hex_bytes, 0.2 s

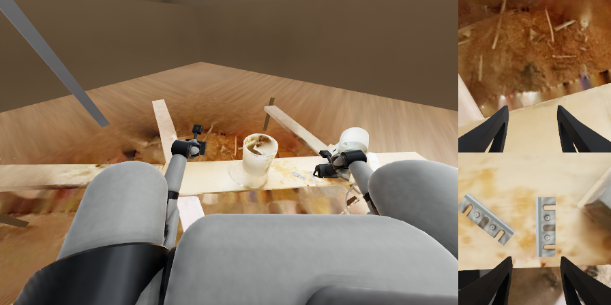R 509 605 412, -1 94 34, 100 1 1, 46. L -157 493 521, 10 66 75, 98 7 -19, 46. Base. Camera 679, 0 72 69, 100 0 0

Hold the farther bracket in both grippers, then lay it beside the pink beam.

7C88A08BE7E07DC7F47C48008008008008008007D9800800800
